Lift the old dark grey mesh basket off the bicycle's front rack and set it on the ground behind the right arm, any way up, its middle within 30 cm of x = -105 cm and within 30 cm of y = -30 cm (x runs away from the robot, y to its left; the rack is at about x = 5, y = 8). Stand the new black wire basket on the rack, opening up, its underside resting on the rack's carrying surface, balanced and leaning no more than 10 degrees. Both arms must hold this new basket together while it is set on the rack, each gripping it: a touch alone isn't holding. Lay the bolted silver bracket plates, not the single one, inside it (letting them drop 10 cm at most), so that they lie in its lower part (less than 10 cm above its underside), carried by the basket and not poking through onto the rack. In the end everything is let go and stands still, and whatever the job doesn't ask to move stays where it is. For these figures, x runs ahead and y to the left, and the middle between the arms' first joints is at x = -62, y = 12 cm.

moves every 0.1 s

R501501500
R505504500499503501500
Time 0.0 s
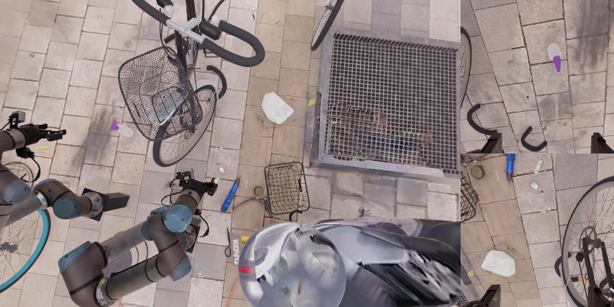C582 R471747259515587548404500529087 L301751312514589544404500529087

R510510500498506502500
R517516500497510503500
R524523500496515503500
R531530500496519504500
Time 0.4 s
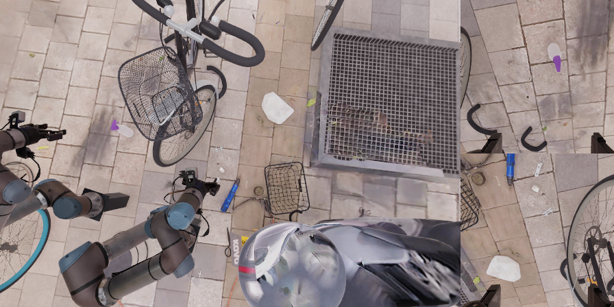C582 R475750259517588545407499536087 L301751312514589544404500529087

R536537500495524504500
R541542500495528504500
R544547500494531504500
R546551500495534503500
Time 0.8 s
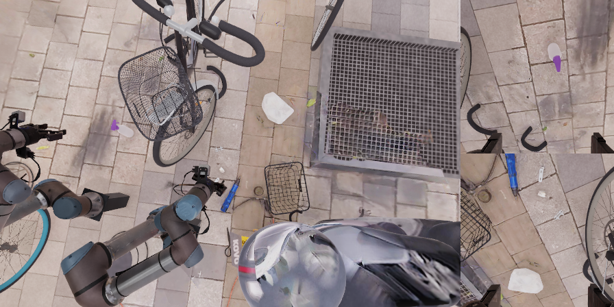C582 R484759259523590536417498556087 L301751312514589544404500529087

R547555499495537502500
R547557498496539501500
R546559497497541500500
R544559496498542498500
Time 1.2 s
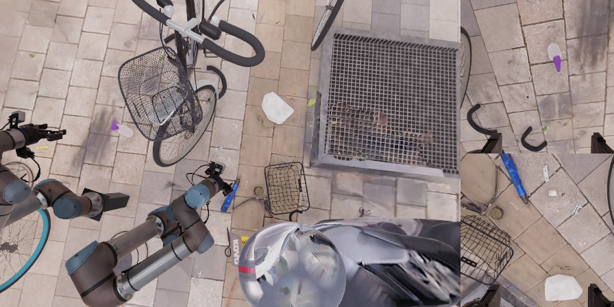C582 R495773258531592524439500579087 L301751312514589544404500529087

R542559495499542497500
R539557494500542495500
R535556493502542493500
R531553492503541492500
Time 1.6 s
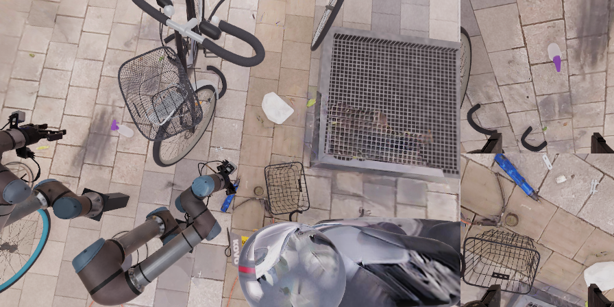C582 R504785257539591513466502594087 L301751312514589544404500529087

R527550491504540490500
R523546491505538490500
R519541490505535489500
R515537490506532489500
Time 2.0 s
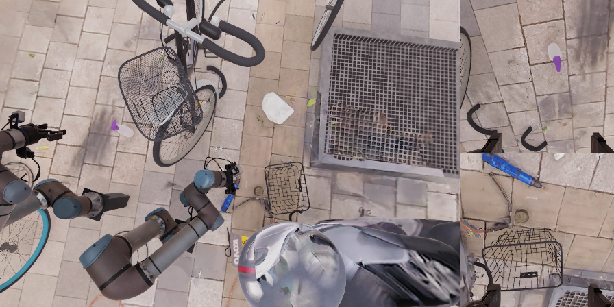C582 R511798255550587500502499600087 L301751312514589544404500529087

R512532491506529489500
R510527491506525490500
R507523492505521491500
R505518493504516493500
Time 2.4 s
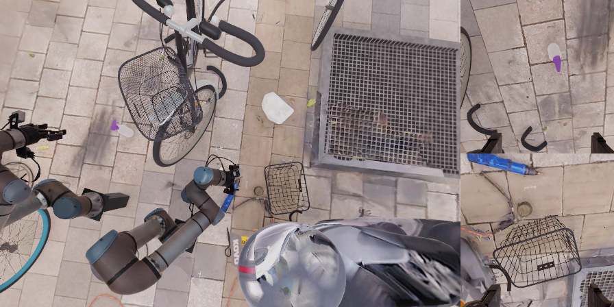C582 R514804253555583493521494598087 L301751312514589544404500529087

R503513495503512494500
R502508497502507496500
R501504498501504498500
R501502499
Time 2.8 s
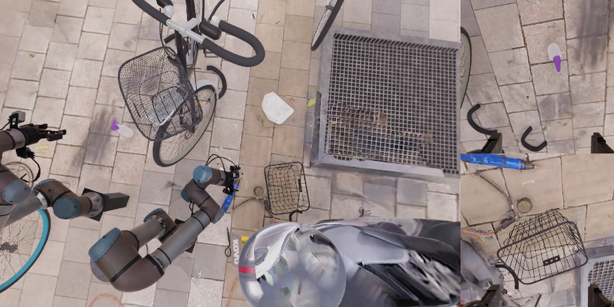C582 R514807252558581490530491595087 L301751312514589544404500529087

hold
hold
hold
R503503501501502500500
R511509503501506501500
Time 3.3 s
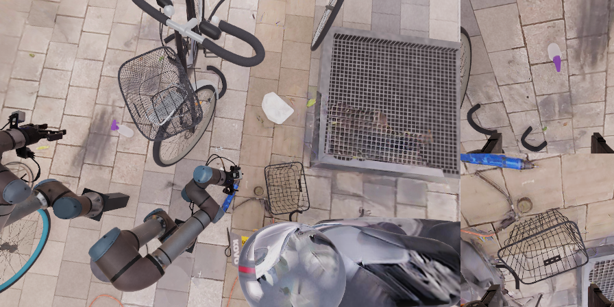C582 R514807251558581489530491595087 L301751312514589544404500529087

R524519505502512501500
R541531507504520502500
R556547507505527502500
R570565506506534502500
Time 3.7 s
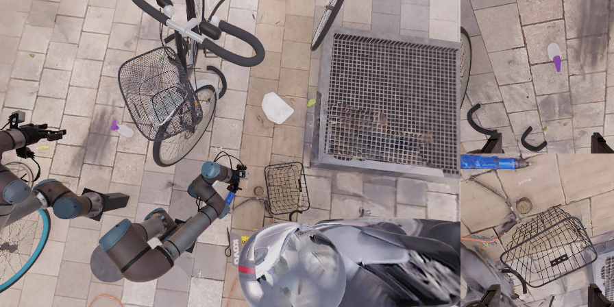C582 R523814253555582483544489589087 L301751312514589544404500529087

R579583503506540502500
R585601497505544501500
R566583496504535500500
R565595490503537499500
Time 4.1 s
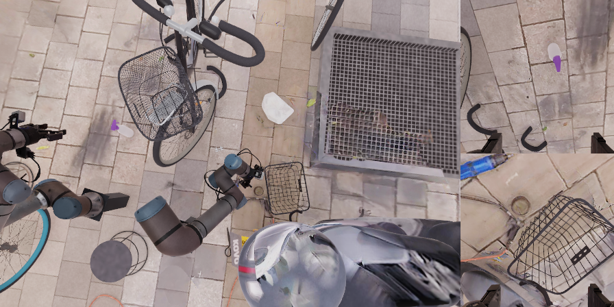C582 R541835253546584470571486569087 L301751312514589544404500529087

R562606484503538498500
R562621477502541497500
R548598479502533498500
R542603475501532497500
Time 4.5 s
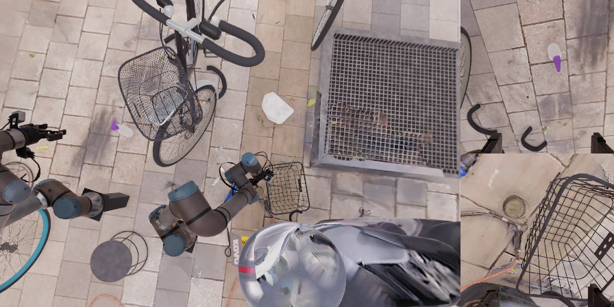C582 R555860249536584459588483544087 L301751312514589544404500529087

R535602472500531497500
R530602470500530496500
R524593470499527496500
R516573476499521497500
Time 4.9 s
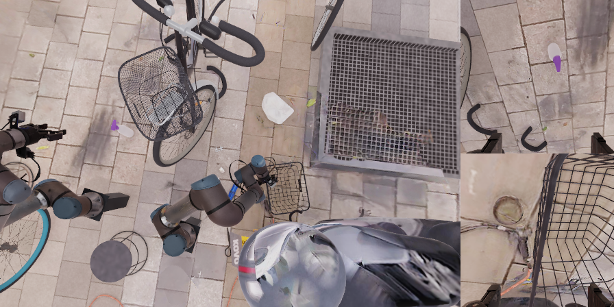C582 R562884243528583451596481522087 L301751312514589544404500529087

R510549483500514498500
R506529490500508499500
R503515494500504499500
R502507497
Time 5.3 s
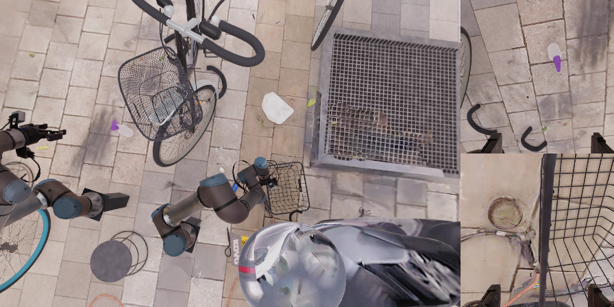C582 R564893239524582448597480513087 L301751312514589544404500529087

R502503498
hold
hold
hold
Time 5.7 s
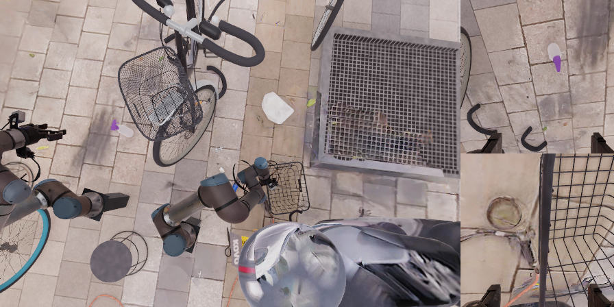C582 R564894239524582448597479513087 L301751312514589544404500529087

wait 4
L501499501500501500500
L504495503500504502500
L510490506501508504500
L517482509501513506500
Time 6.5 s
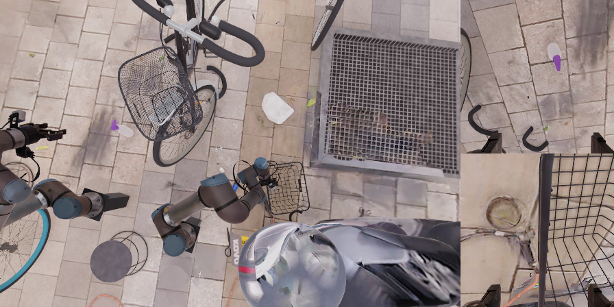C582 R564894239524582448597479513087 L302751313514589543405499532087

L525475513501518509500
L532468517502524512500
L540462520502529515500
L548458522503534517500
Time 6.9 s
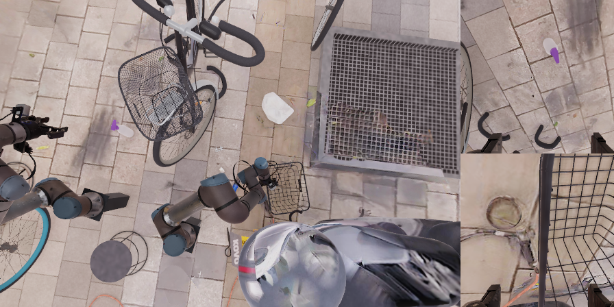C582 R564894239524582448597479513087 L309744317514590542413490549087

L555454524503539519500
L562452525504543520500
L569451525504546522500
L575451524504549523500
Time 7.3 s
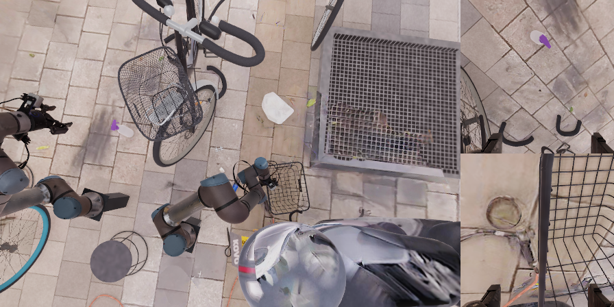C582 R564893239524582448597479513087 L323732322513591540437476574087

L580452522504551524500
L585454520504553525500
L588457517504554525500
L591460513505555525500
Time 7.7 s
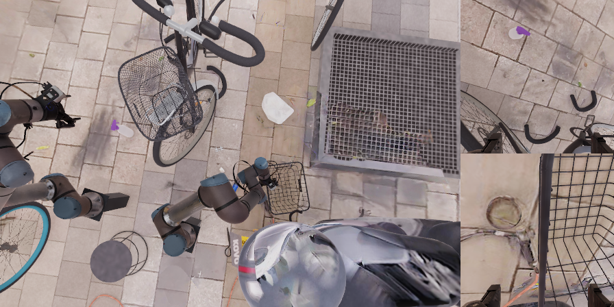C582 R564893239524582448597479513087 L343721327511592538480465591087

L592464509505555525500
L592469505505555524500
L591473501505553524500
L588477498504552523500
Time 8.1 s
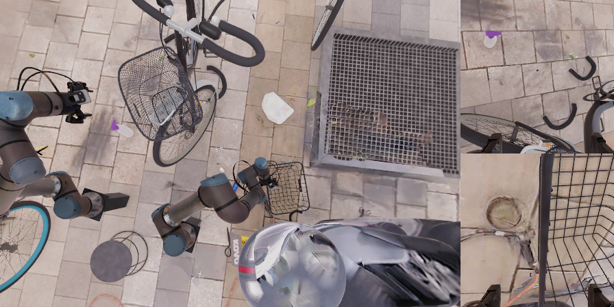C582 R564893239524582448597479513087 L365713329509592537530462588087

L585481494504549522500
L579485492504546520500
L573489490504543519500
L566492488503539517500
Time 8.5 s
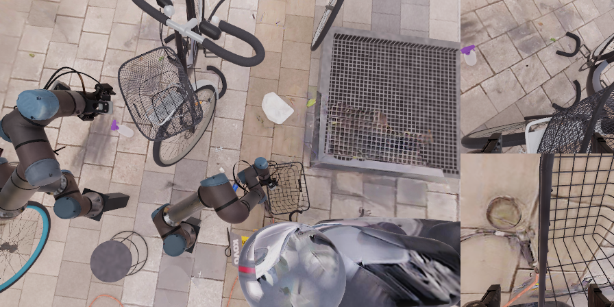C582 R564893239524582448597479513087 L384709328508593537567468567087

L558495488503534515500
L549497489503529513500
L539498490502523510500
L528499493502516507500
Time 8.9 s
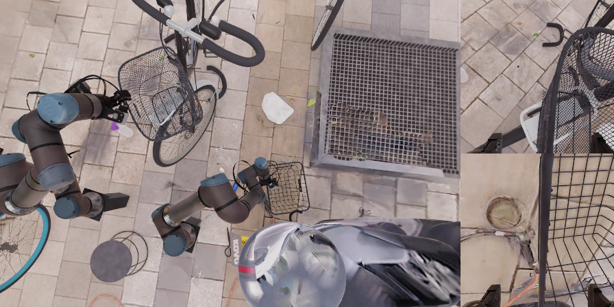C582 R564893239524582448597479513087 L396708325507593537584475547087

L518500495501510505500
L510500497500506503500
L505500498500503502500
L503500499
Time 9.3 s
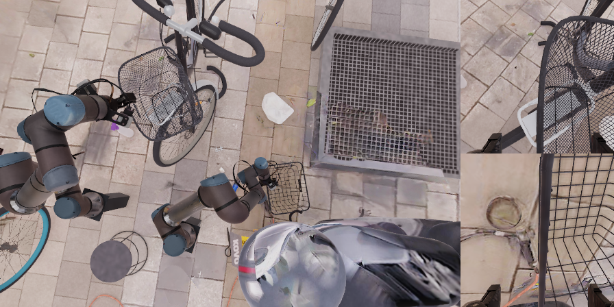C582 R564893239524582448597479513087 L400708324506593537588478542087

hold
hold
hold
hold
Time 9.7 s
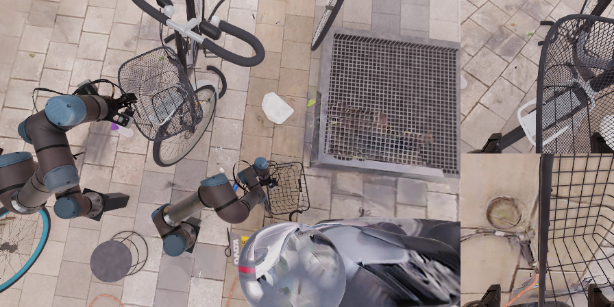C582 R564893239524582448597479513087 L400708324506593537589478541087

hold
hold
L498505503500500500469
L497510506500500500469
L496515509500500499469
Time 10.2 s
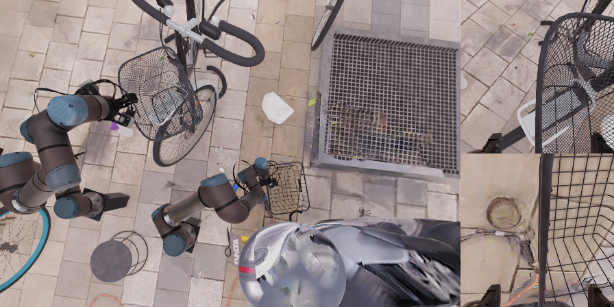C582 R564893239524582448597479513087 L400709324506593537589478541082

L494517510
L494518511500500499481
L495520510500500500476
L496520510500500500481
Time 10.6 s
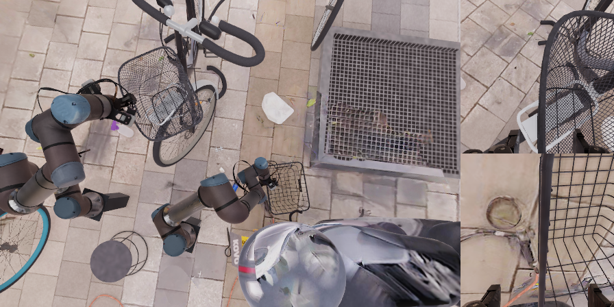C582 R564893239524582448597479513087 L399714327506593537589478541056

L497521510500500500481
L498520509500500500481
L499519508500500499492
L499516507
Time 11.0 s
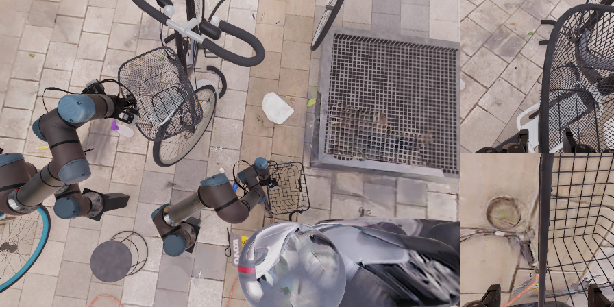C582 R564893239524582448597479513087 L399719329506593537589478541038

L499510505500500499462
L499505503500500500462
L499501501500500500462
hold
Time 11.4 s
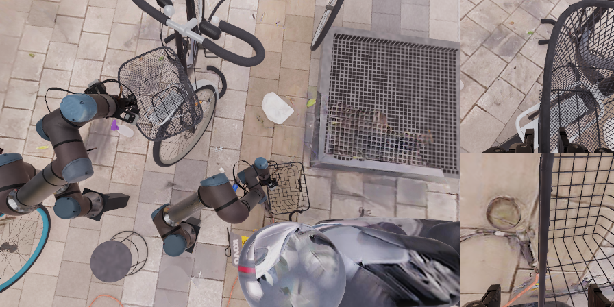C582 R564893239524582448597479513087 L399721330506593537589478541019

L499499500500500500474
L499499500500500500487
L499500500500500500495
L499500500500500500495
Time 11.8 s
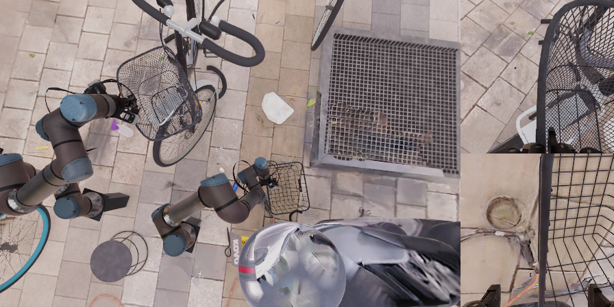C582 R564893239524582448597479513087 L399721330506593537589478541005

L498494499500500500495
L498488498
L497482497
L497479496
L498478496
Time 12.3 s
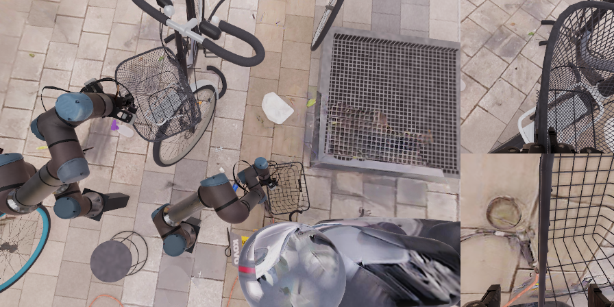C582 R564893239524582448597479513087 L398717329506593537589478541006

L498477495
L499483496
L500488497
L501493499
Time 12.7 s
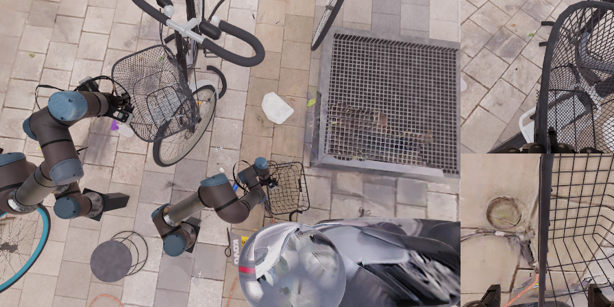C582 R564893239524582448597479513087 L397713328506593537589478541006

L501497499
L502499500
hold
hold
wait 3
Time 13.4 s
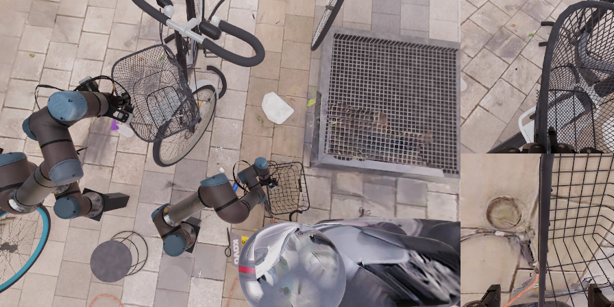C582 R564893239524582448597479513087 L398712328506593537589478541006

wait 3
L500498493500501499494
L503493475500502498494
L505486448499505496494
L504477415498508494494
L500471383497511492494
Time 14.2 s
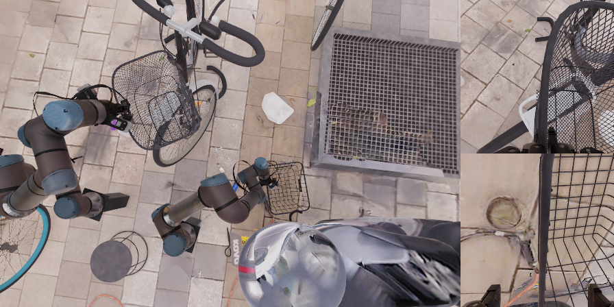C582 R564893239524582448597479513087 L399710318510593536589476538006

L497477400497509494494
L488476382496511492494
L474477368494513491494
L476483392495510493494
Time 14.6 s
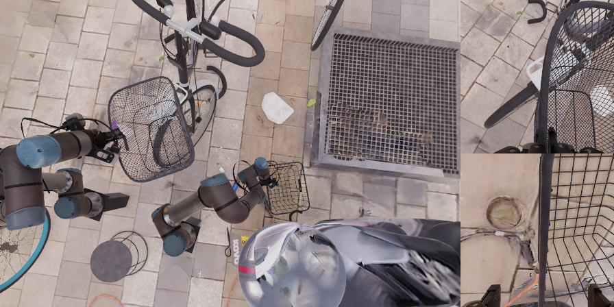C582 R564893239524582448597479513087 L398703290519593532591471530006

L460485379493513492494
L444491375492515492494
L451494401493512494494
L435500397491514493494
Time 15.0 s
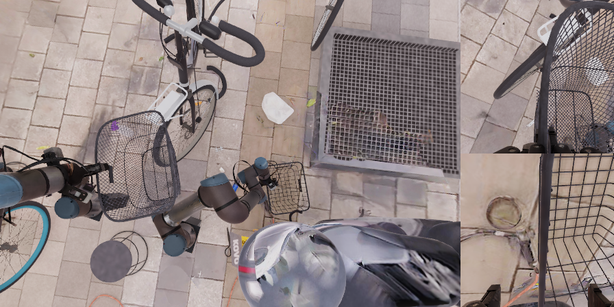C582 R564893239524582448597479513087 L388700261529593524591466522006

L423509403489516493494
L410518406487518494494
L425517430490515495494
L422525441489515496494
